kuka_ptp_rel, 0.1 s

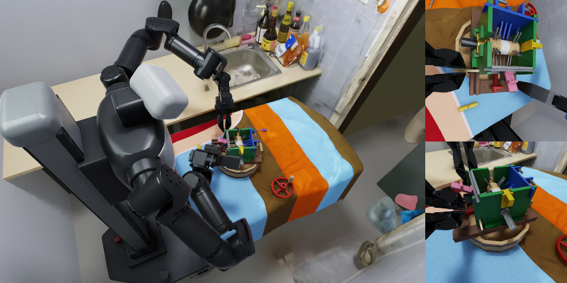R joints -43 -45 91 -148 -107 -48 -69, 314 18 152, 49 44 -75, -45 -61 -65, 0. L joints 78 122 63 -110 37 16 -55, 389 132 136, -17 -47 -87, -94 34 0, 5. Camera 32 -555 1146, 23 53 -82, 92 -40 0

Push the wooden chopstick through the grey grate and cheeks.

L: PTP_REL {A1 0.01, A2 0.14, A3 0.04, A4 -0.20, A5 0.11, A6 0.25, A7 0.18}
L: GRIP(2.4)
